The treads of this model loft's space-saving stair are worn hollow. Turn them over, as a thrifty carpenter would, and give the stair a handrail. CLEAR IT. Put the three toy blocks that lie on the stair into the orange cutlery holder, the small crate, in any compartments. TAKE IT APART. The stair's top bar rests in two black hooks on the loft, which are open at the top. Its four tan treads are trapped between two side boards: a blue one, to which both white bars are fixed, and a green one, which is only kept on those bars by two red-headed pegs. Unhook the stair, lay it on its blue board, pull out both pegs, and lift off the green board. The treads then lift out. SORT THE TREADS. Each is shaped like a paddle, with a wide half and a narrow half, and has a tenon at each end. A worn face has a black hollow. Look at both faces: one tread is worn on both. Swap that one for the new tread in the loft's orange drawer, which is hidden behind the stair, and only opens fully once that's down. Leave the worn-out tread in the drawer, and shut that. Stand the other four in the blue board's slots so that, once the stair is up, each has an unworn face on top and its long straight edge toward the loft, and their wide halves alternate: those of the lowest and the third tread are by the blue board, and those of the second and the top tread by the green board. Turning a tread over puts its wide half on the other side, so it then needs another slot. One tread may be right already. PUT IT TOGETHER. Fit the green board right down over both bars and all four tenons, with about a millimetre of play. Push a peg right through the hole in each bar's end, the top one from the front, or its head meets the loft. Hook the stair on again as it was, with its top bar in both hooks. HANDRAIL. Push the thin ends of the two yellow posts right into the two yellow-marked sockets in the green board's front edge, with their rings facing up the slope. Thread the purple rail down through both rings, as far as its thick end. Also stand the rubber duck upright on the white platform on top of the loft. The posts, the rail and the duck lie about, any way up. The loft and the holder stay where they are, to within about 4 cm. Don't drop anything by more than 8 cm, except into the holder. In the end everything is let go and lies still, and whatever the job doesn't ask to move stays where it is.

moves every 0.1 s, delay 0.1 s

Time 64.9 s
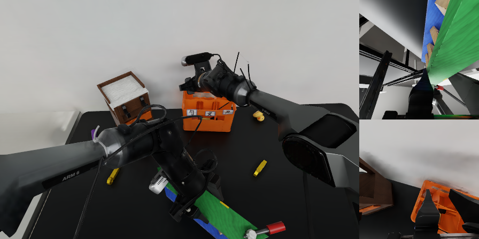C549 R508612390476564573595500530043 L514616282548582469563493578051

L510508504499493503490
L508510508501494501490
L507510511503495500490
L507510512504496499490
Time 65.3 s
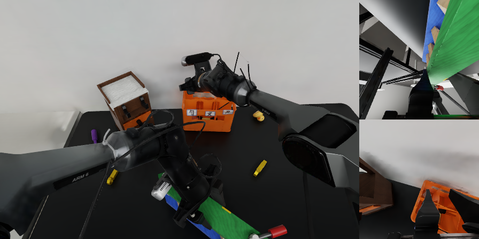C549 R508612390476564573595500530043 L515619280546583467560498580051

L506511510503496499490
L506510508503497499490
L506509508503497499490
L506509508503497499490
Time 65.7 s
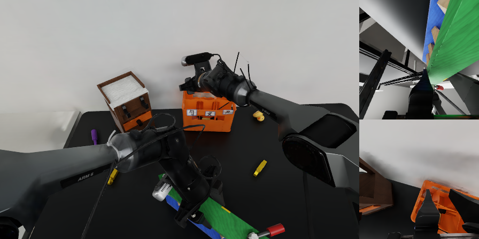C549 R508612390476564573595500530043 L515621281546583468559498580051

L505507508503497499490
L505505508503497499490
L505504508502497499490
L505503508502497499490
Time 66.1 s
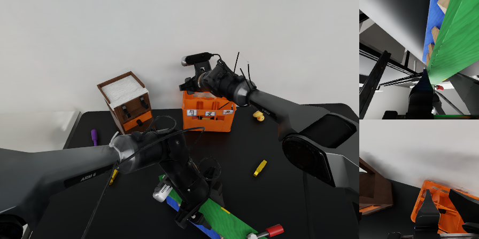C549 R508612390476564573595500530043 L515623281546583468559498580051

L505503508503497499490
L505502509503497499490
L505502509503497499490
L505502509503497499490
L505502508503497499490
L505502508503497499490
L505502509503497499490
L505502509503497499490
L505502508503497499490
L506503509502497499490
L506505511502497499490
L508509513503496499490
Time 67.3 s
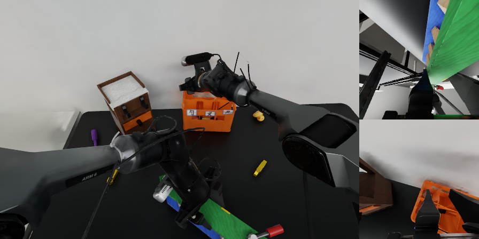C549 R508612390476564573595500530043 L515623281546583468559498580051

L510511516503496499490
L511513519503495499490
L511513520503495500490
L510508518504496499490
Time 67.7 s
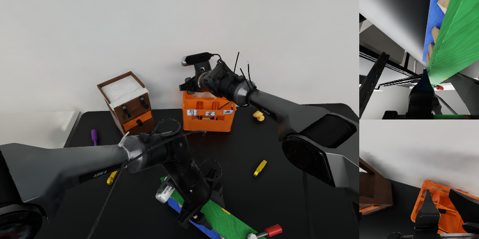C549 R508612390476564573595500530043 L516627282545583467559500581051

L510507517504496499490
L509507516504496498490
L508506515504496498490
L507506513503497499490
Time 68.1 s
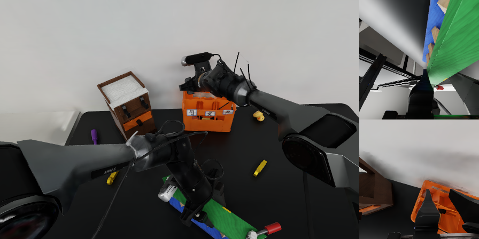C549 R508612390476564573595500530043 L517630283545583468559500581051

L505507511503497499490
L503507509502498500490
L501507507
L500507506501498501490
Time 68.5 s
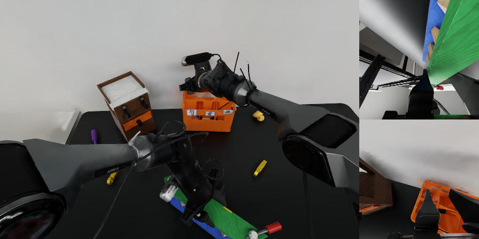C549 R508612390476564573595500530043 L518630284545583467559500581051

L499507505
L499507506
L500507506
L500507506
L499507506
L499507506
L500507506
L500507506
L499507506
L500507506
L500507506
L499507506
L499507506
L500507506
R500500500500500500495 L500507506501498501518
R499500500500500500495 L500507506501498501518
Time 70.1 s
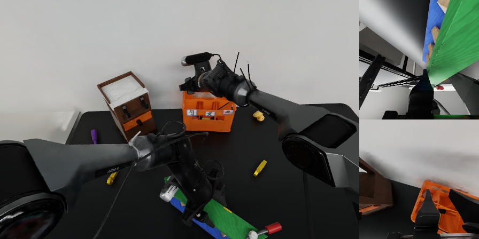C549 R508612390476564573595500530042 L518631284545583467559500581052

R499500500500500500490 L499506506501498501515
R500500500500500500491 L499507506
R500500500500500500495 L499507506
L499507506
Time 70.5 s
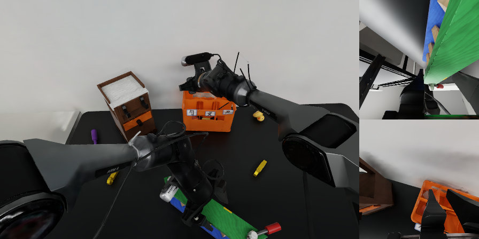C549 R508612390476564573595500531031 L518630283546583467559500581067

L499507506
L499507506
L497502508
L495497509
L490485515504498500500
L485474520506499499500
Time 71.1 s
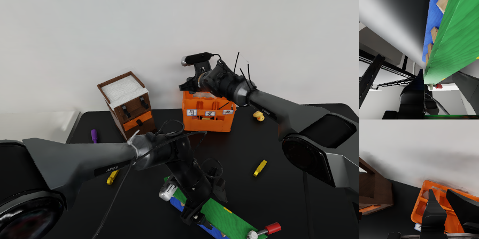C549 R508612390476564573595500531031 L517630285546583468558499581067

L487476518506499500500
L487477522508498499500
L486477527511498498500
L484475531513498497500
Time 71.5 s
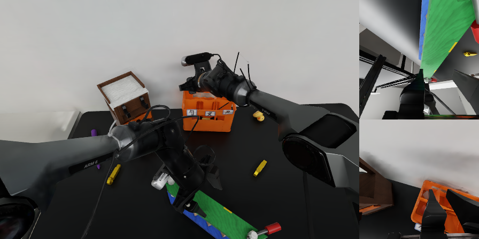C549 R508612390476564573595500531031 L513622290548583473557493582067

L482473534516497497500
L481473534517498497500
L481473535518498498500
R500501497499499498500 L482478540520496498500
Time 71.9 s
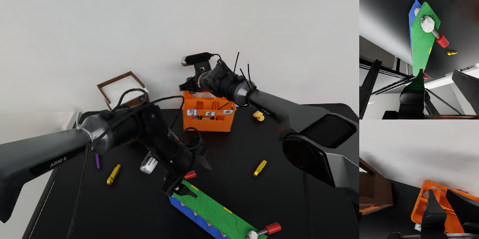C549 R508612390476564573595500531031 L508613299553584487554479582067

R500502494498497497500 L482483545523494498500
R499502494498497497500 L487490537519495498500
R499504486497494493500 L489503538519494499500
R499507479495491489500 L490515539519492501500
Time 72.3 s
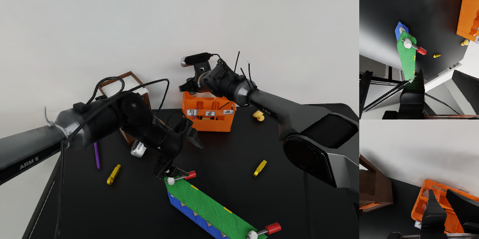C549 R507612389476565572594499533031 L503607310556583505550462578067

R499507481495491490500 L492516534516493501500
R499508477494489489500 L490517536517491502500
R500509474493487488500 L487520538518490502500
R500508477494489490500 L488518533515491502500
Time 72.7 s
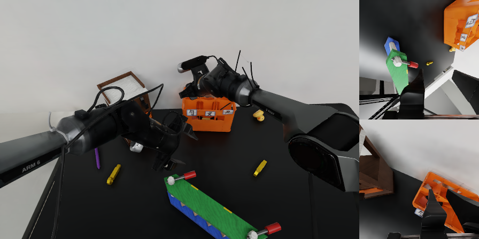C549 R507613382476572566590491543031 L501611319554581523545449573067

R499508474494488489500 L483518534517491504500
R498508470493486489500 L479519535518490506500
R499507476494488491500 L481515529515491506500
R498507473494486491500 L476515529516491508500
